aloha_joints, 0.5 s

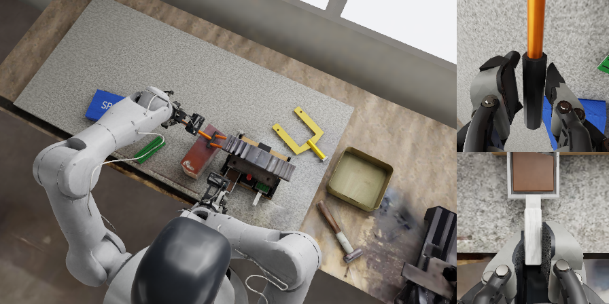R joints -130 95 154 -118 141 50 -50, 318 43 51, 56 -1 -83, 1 -100 1, 15. L joints 113 70 -95 -93 19 -38 -2, 502 310 103, 30 -2 -95, -95 5 -30, 21. Camera 156 -79 1262, 26 14 -96, 46 -89 0
[1.971, 1.218, -1.650, -1.629, 0.339, -0.671, -0.030, 0.18, -2.266, 1.666, 2.696, -2.060, 2.468, 0.874, -0.864, 0.12]

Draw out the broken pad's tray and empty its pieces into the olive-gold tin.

[1.980, 1.216, -1.647, -1.640, 0.336, -0.673, -0.032, 0.00, -2.339, 1.627, 2.753, -2.065, 2.526, 0.918, -0.975, 0.00]
